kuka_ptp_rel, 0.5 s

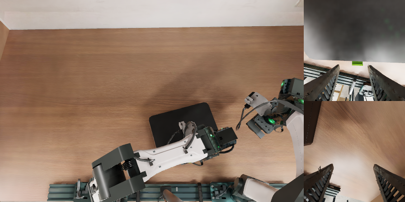R joints -19 79 56 -55 0 -61, 252 -342 119, 18 -6 -98, 63 -76 16, 94. L joints -68 110 83 -63 -4 -85, 138 -80 87, 4 3 -100, 27 -96 -1, 64. Camera 38 45 886, 35 2 -93, 0 -100 -2

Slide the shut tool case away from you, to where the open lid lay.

R: GRIP(94.4)
L: PTP_REL {A1 -1.46, A2 0.79, A3 1.11, A4 -0.34, A5 0.65, A6 -1.04}
L: GRIP(76.2)
